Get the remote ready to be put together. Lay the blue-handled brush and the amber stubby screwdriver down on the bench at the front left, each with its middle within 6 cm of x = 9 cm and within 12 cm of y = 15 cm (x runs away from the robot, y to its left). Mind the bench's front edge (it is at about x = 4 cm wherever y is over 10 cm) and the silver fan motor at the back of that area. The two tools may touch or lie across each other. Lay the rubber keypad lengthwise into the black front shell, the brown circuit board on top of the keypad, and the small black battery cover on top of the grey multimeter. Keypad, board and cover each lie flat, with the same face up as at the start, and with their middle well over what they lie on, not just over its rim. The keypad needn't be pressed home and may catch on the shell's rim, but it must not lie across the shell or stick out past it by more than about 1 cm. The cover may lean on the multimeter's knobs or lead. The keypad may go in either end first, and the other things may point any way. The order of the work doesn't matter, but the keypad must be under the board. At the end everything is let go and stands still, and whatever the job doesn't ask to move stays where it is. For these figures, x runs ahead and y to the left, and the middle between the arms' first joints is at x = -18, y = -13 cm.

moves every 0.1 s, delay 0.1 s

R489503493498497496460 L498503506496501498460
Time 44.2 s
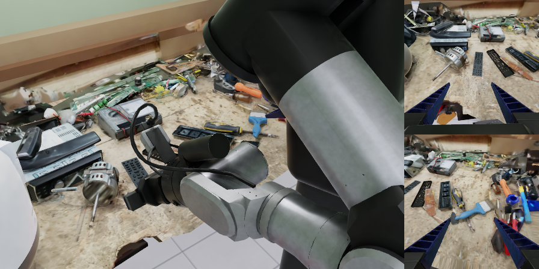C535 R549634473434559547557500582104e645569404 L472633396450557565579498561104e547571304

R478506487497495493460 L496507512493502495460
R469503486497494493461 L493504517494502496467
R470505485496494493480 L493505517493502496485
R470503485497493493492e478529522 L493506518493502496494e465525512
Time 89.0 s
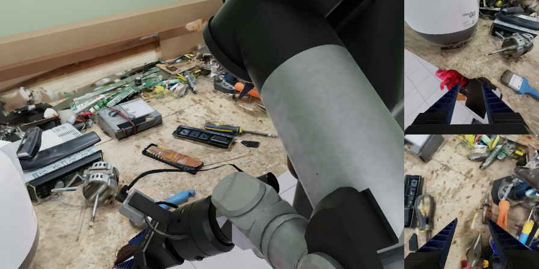C535 R531644514452586517535500594071e612538497 L462644360422559522528500596055e537564294

R503500509500502500500
R505500510
R505499511500502500500
R504499509500502500500
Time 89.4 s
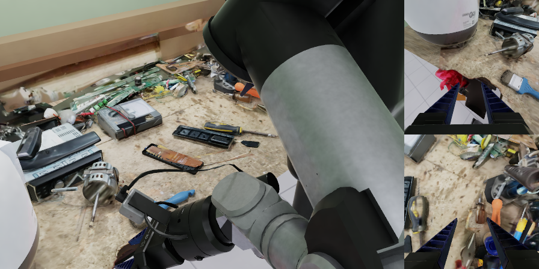C535 R533645517453586518537500593071e612537497 L462644360422559522528500596055e537564294

R503499507501502500500
R503499507
R503500505
R503500506500502500500
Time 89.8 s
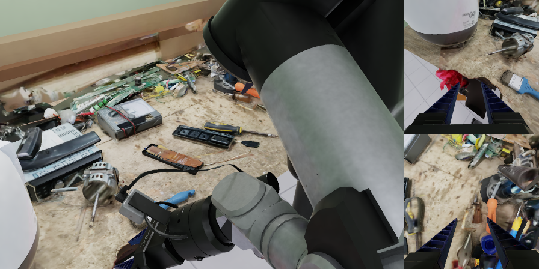C535 R534644519453586520538500592071e612537497 L462644360422559522528500596055e537564294

R503500506
R502499503
R500499502
hold
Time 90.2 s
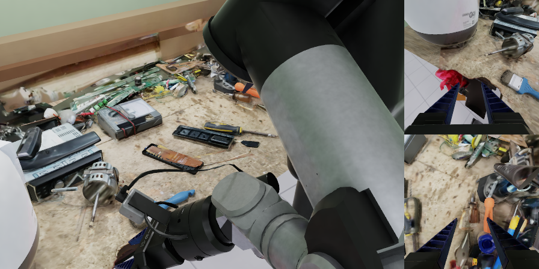C535 R535645521454586520540500592071e612537497 L462644360422559522528500596055e537564294

hold
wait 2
R496507501500499500471
R493514503500498500471
R496510503499499500483
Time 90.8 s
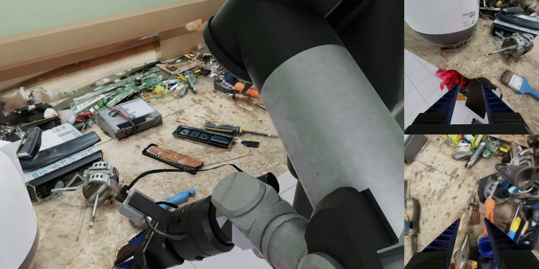C535 R533647521453586519538500592045e611538497 L462644360422559522528500596056e537564294

R498508503
R498511503
R498512501500499500500
R502508501
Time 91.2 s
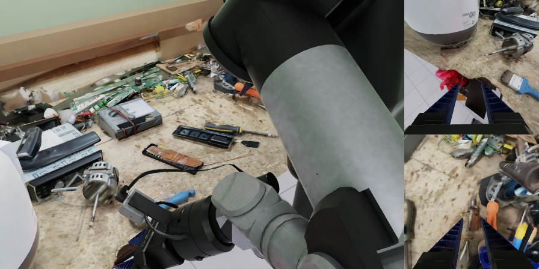C535 R532651522453586519537500593043e608541497 L462644360422559522528500596056e537564294

R502506500
R502507499
R502508499
R501508500
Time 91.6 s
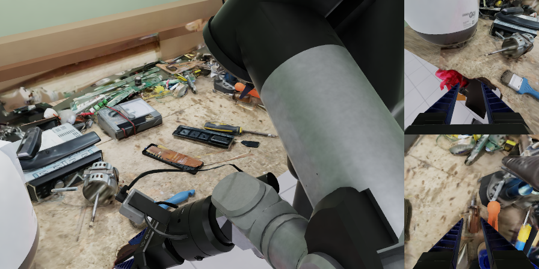C535 R532653522453586519537500593043e607543497 L462644360422559522528500596056e537564294

R501507500
R502507499
R502506499
R502503499
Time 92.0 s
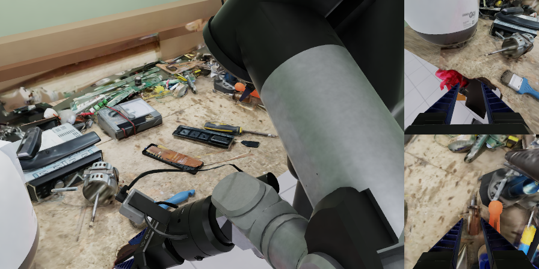C535 R532656522453586519537500593043e607544497 L462644360422559522528500596056e537564294

hold
hold
hold
hold
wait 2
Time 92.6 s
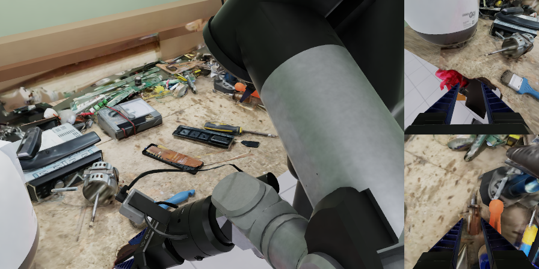C535 R532656522453586519537500593043e606545497 L462644360422559522528500596056e537564294

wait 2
R500500500500500500460
R500500500500500500460
R500500500500500500472
R500500500500500500472
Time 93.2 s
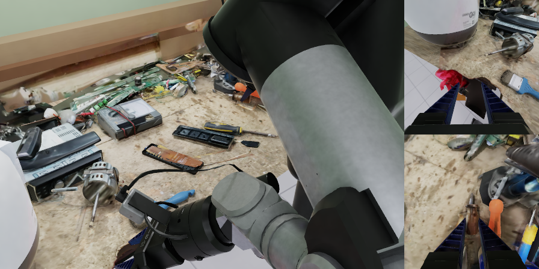C535 R532656522453586519537500593029e607544497 L462644360422559522528500596056e537564294

R500500500500500500472
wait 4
R500486500
R500472500
R493466496501499501490
R489468489501497501490
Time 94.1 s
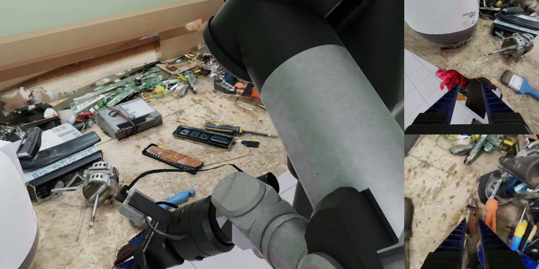C535 R533647522454586519538500593029e609540498 L462644360422559522528500596056e537564294

R485480479500494501490
R482490473500493501490
R481496469500493501490
R480497469500492501490
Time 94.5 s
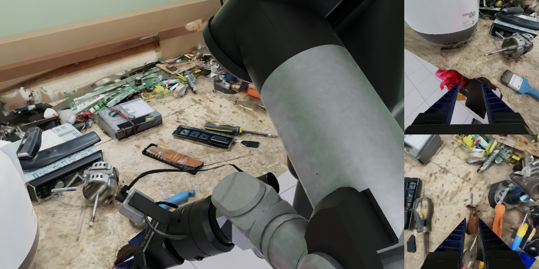C535 R526642511451586515529500596029e609538498 L462644360422559522528500596056e537564294

R482499469500492501490
R481499469500493501490e495513499
R481499469500493501490e494515499
R482500469500493501490
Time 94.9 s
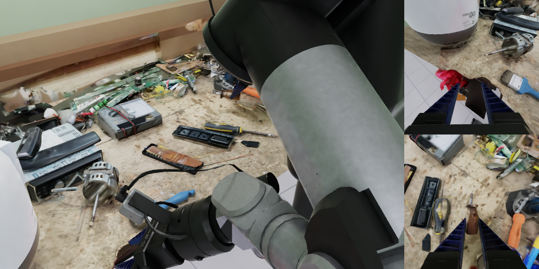C535 R519642499449585510519500598029e606542498 L462644360422559522528500596056e537564294

R483500469500493501490
R483500468499493501490
R482499469500493501490
R481499470500492501490
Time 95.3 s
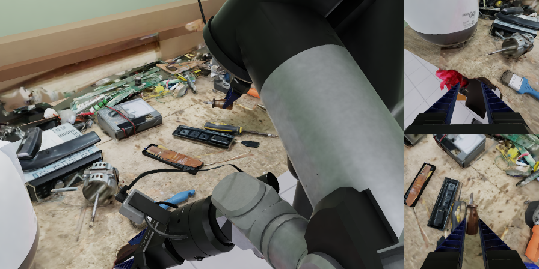C535 R513642486447585505509500600029e601546497 L462644360422559522528500596056e537564294

R481499469500492501490
R483499470500493501490
R483500469500493501490
R483500470501493501490e485516495
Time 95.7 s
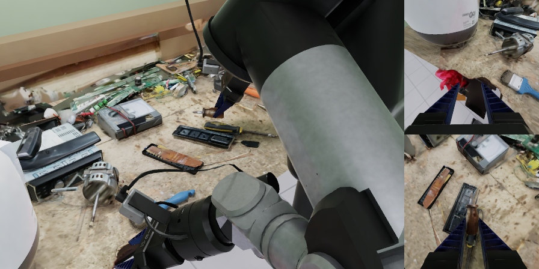C535 R505642473446584499498500600029e595551496 L462644360422559522528500596056e537564294

R483500469500492501490e485516494
R483500469499493501490
R483501471500493501490
R482500471500492501490
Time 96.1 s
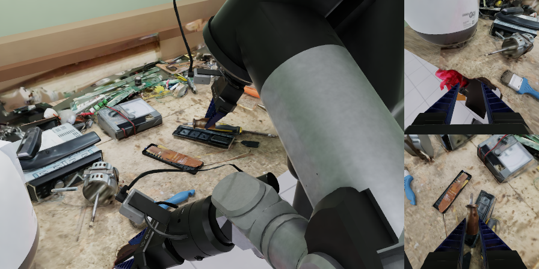C535 R498642460445583493487500599029e588557494 L462644360422559522528500596056e537564294

R483501472500493500490
R483501472500493501490
R484501471501492501490
R484501471501493501490
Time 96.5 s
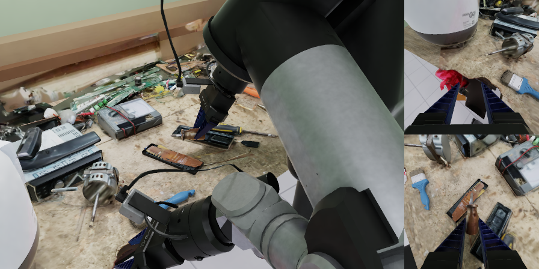C535 R492643449445583487478500598029e580560491 L462644360422559522528500596056e537564294

R483501471500493501490e480512487
R483502472500492500490
R483502471500493500490
R483501472501493501490
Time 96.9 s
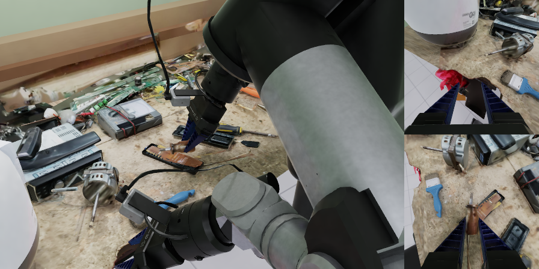C535 R485643435446582480466500594029e570564485 L462644360422559522528500596056e537564294

R484502471500493501490
R483502472500493501490
R483502471500493501490
R484502472500493500490
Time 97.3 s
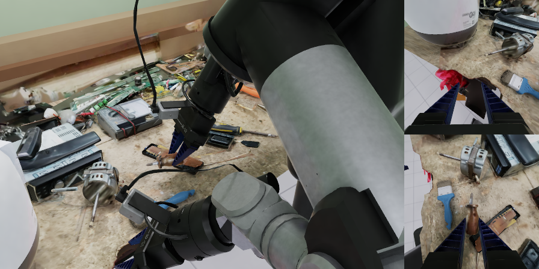C535 R478644422447581474456500590029e562566479 L462644360422559522528500596056e537564294

R490502484501495500490e490506488
R491507490501497501490e494509488
R491513487500497500490
R492512486500496500490
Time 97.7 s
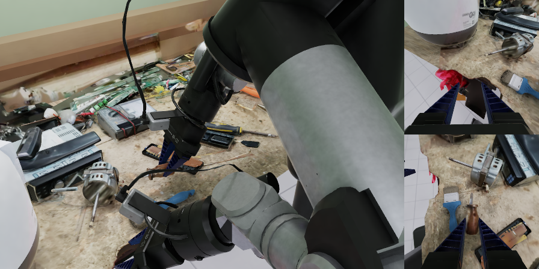C535 R474647415449581471450500587029e557568474 L462644360422559522528500596056e537564294

R495507494
R497508498
R497510498
R499511498
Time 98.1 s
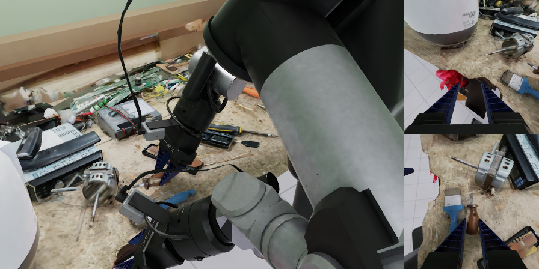C535 R472650413449581470449500586029e555570471 L462644360422559522528500596056e537564294

R499509499
R499508499
R499507499
R500507498
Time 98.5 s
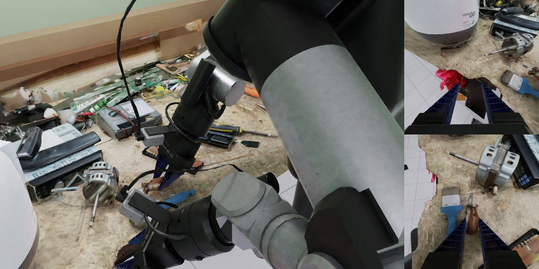C535 R471653412449581470449500586029e555571469 L462644360422559522528500596056e537564294

R499506498
R499506499
R500504500
R501502499
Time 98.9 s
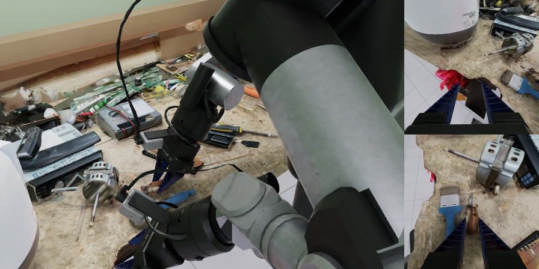C535 R471655412449581470449499586029e554572468 L462644360422559522528500596056e537564294

hold
hold
hold
hold
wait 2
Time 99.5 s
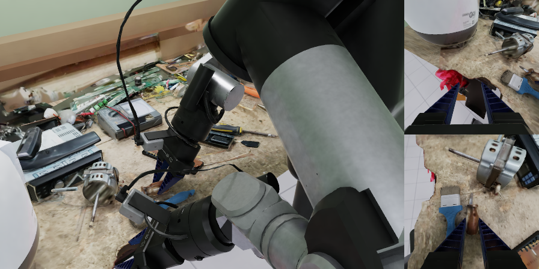C535 R471655412449581470449500586029e554572468 L462644360422559522528500596056e537564294

hold
R500500500500500500515
R500500500500500500515
R500500500500500500512
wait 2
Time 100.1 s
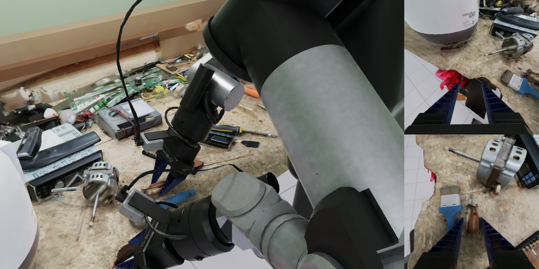C535 R471655412449581470449500586042e554572468 L462644360422559522528500596056e537564294

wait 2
R503486502500502500500
R505472504500504500500
R509468507500505501500
R515472511500506500500
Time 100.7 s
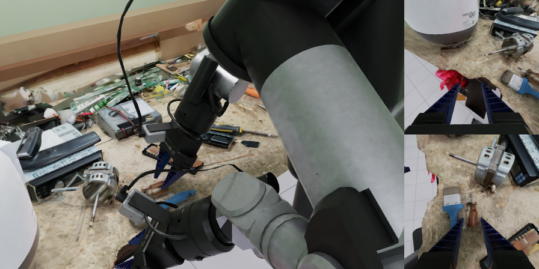C535 R474647414448581474454499589042e557570472 L462644360422559522528500596056e537564294

R522483516500507499500
R525491518500507499500
R528497519500507499500
R527497519500507499500
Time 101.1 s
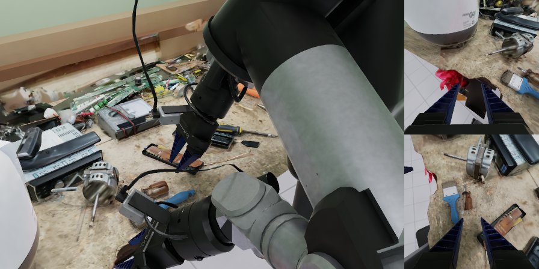C535 R484643422447582480464499593042e565569479 L462644360422559522528500596056e537564294

R528498519500507498500
R527498519500508498500e530507508
R528499519500508499500e531507506
R528499519500508499500
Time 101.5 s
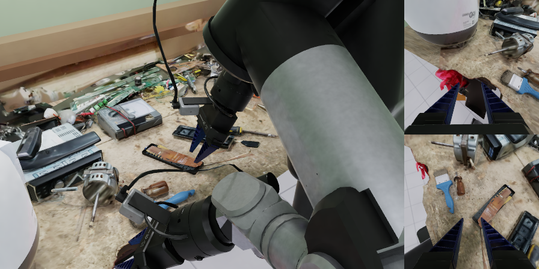C535 R496643431447584487475500597042e577570483 L462644360422559522528500596056e537564294

R528500520500508498500
R527500519500508499500
R527501520500508500500
R528501519500508499500
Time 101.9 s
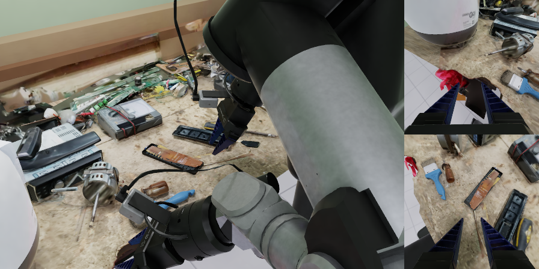C535 R506643438448585493485499599042e587570486 L462644360422559522528500596056e537564294

R528502520500507499500
R527502520499507500500e536497501
R527502520499507500500e537496499
R527502519500507499500
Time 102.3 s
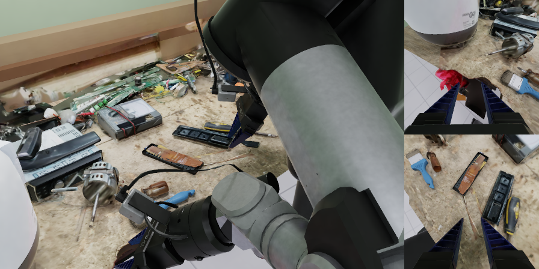C535 R518645447448586498496500600042e601568488 L462644360422559522528500596056e537564294

R525502518500507499500
R521502515499506500500
R516502512500505500500
R508500506
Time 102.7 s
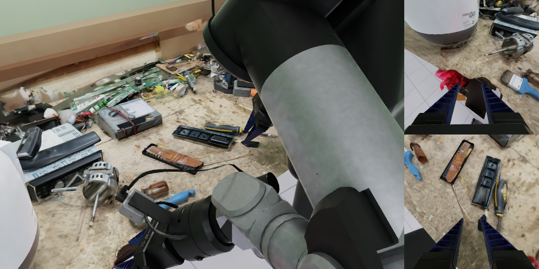C535 R528646454449586503505500600042e611564488 L462644360422559522528500596056e537564294

R507500505500502500500
R508500508500503500500
R508500507
R506499505500502501500
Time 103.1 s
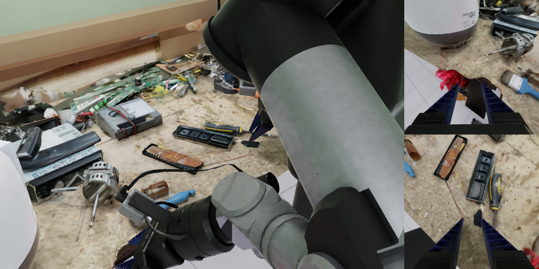C535 R532647457450587505509500600042e615563488 L462644360422559522528500596056e537564294

R505500504
R504500503500502500500
R504499504
R504499504
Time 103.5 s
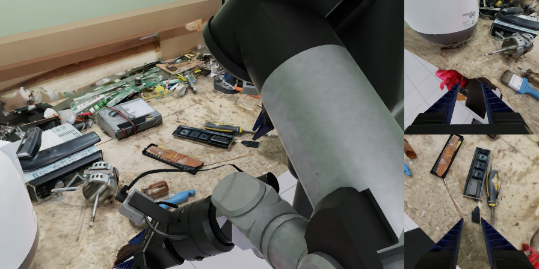C535 R534647459450587506512499599042e618561487 L462644360422559522528500596056e537564294

R504499504500502500500
R502499503
hold
hold
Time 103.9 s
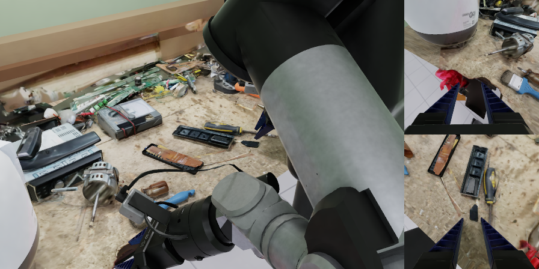C535 R535647460451587507513499599042e618561487 L462644360422559522528500596056e537564294

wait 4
R498508501
R497515503500499500500
R499518503
R500511502
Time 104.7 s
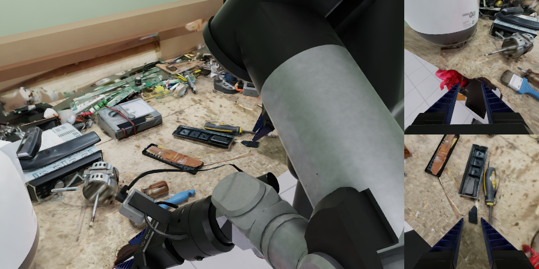C535 R534651461450586507513499599042e618562487 L462644360422559522528500596056e537564294

R501509500
R501509499
R501510499
R501508499
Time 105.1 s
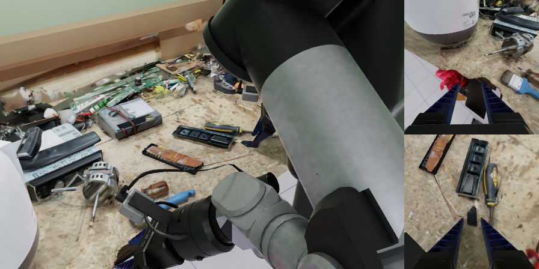C535 R534654461450586507513499599042e618564486 L462644360422559522528500596056e537564294

R501507500
R501508500
R501508499
R501507499
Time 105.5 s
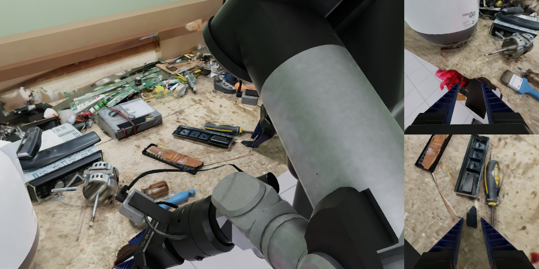C535 R534657461450586507513499599042e617565485 L462644360422559522528500596056e537564294

R501504499
R502503500
R502503500
R502503500
R502503500
R502503500
R502503500
R503503500
R503503500
R502503500
R503503500
R503503500
R503503500
R502502500500500499460
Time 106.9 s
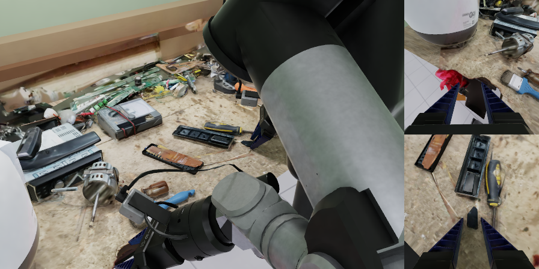C535 R533657461449586507512500599042e617565485 L462644360422559522528500596056e537564294

R501502500500500499460
R501502501500500499472
R501502501500500500477
R501502501500500500477
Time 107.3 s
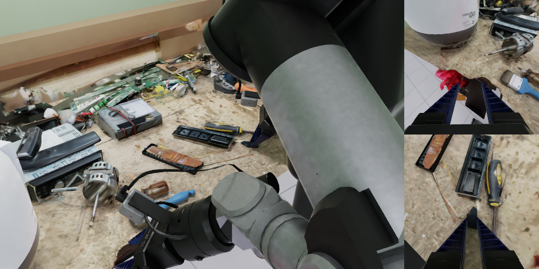C535 R533657461449586506512500599024e617565485 L462644360422559522528500596056e537564294

R502502501500500499477
R502502501
R502502501
R502502501
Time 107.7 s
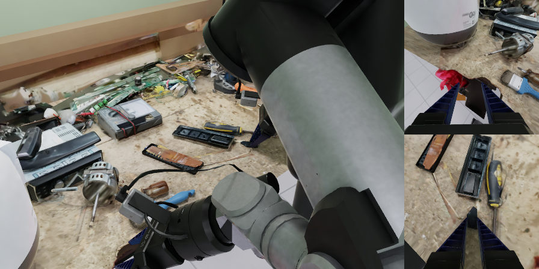C535 R533657461449586506512500599024e617565486 L462644360422559522528500596056e537564294

R502502501
R502502501
R502502501
R502502501
R502502501
R502502501
R503487501
R503473501
R492468507
R487472513500501502490
R482483523501502502490
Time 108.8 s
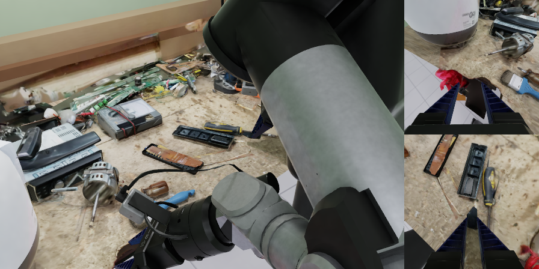C535 R533648462451587506513500599024e617560488 L462644360422559522528500596056e537564294

R480494527501503502490
R479498531502503501490
R479499530501503501490
R476498529501503502490e490503502
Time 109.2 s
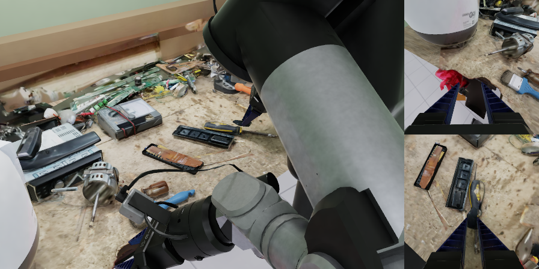C535 R526646473450586509517500599024e613557491 L462644360422559522528500596056e537564294

R477498529501504502490e490505501
R474498525500504502490
R472497524501504502490
R468496520501504502490
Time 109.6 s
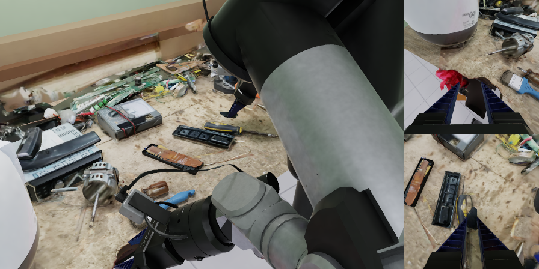C535 R515646485449585512523500597024e607559492 L462644360422559522528500596056e537564294

R468497517500503501490
R466496514501503501490
R465495511501504502490
R464495506500503502490
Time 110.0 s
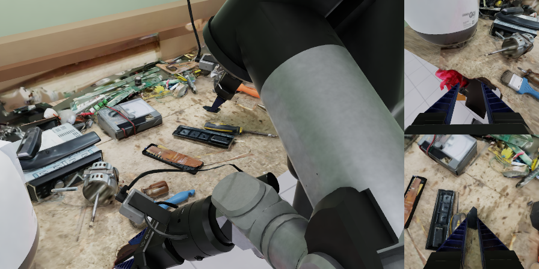C535 R502645490448584515528500596024e596562492 L462644360422559522528500596056e537564294

R465495505501503501490
R465494502501503501490e471511491
R464494500500503501490e471511490
R465494500500503502490
